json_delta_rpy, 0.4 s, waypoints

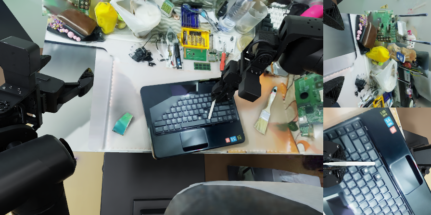R 342 -116 38, -30 10 -95, 31 95 0, 8. L 373 341 178, 78 -21 -59, -25 -97 2, 92. Camera 141 212 707, 23 -19 -95, 1 -98 20

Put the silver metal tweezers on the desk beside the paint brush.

{"right": {"position": {"x": -1.4, "y": -0.1, "z": 27.9}, "rotation": {"roll": 0.4, "pitch": 0.3, "yaw": 0.3}, "grip": 0.00}}
